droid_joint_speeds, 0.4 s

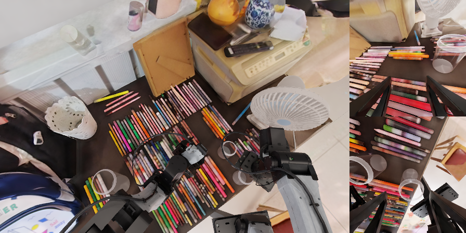R joints -12 68 53 -72 0 36, 179 -268 114, 4 -1 -100, -73 -68 -2, 78. L joints -48 110 36 53 0 10, 308 -113 62, 62 -70 -36, -77 -61 -17, 64. Camera 144 -2 793, 38 -5 -93, -14 -99 0

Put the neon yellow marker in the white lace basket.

[0.27, 0.17, 0.20, 0.13, 0.23, 0.18, 0.29, 0.24, -0.09, 0.30, -0.69, -0.06, 0.26, 0.44]
